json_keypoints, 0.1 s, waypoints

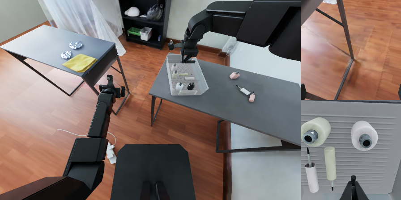R 679 -164 83, 2 0 -100, 100 3 2, 3. L 610 259 -72, 85 7 -52, 1 -99 -13, 99. Base. Camera 218 25 439, 50 0 -87, 0 -100 1
{"right": {"points": [676.9, -164.5, 202.6, 667.5, -164.2, 82.4, 690.1, -163.6, 82.7]}, "left": {"points": [508.1, 250.2, -10.0, 610.8, 199.8, -79.5, 610.0, 317.8, -64.5]}, "base": [0.0, 0.0, 0.000]}

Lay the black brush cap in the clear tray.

{"right": {"points": [677.4, -163.4, 180.7, 668.1, -163.7, 60.7, 688.1, -163.3, 60.8]}}
